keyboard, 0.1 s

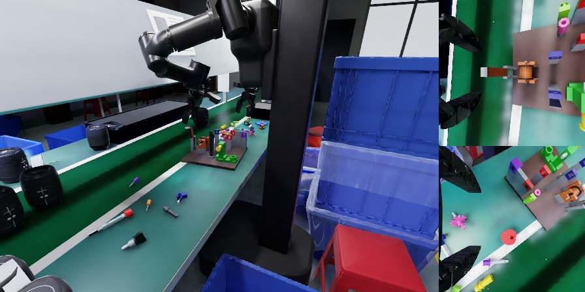R 150 377 1414, -26 95 -16, -49 0 87, 105. L -167 346 1183, -32 94 11, -33 0 -94, 86. Camera 533, 0 38 92, 100 0 0

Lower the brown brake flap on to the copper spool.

-
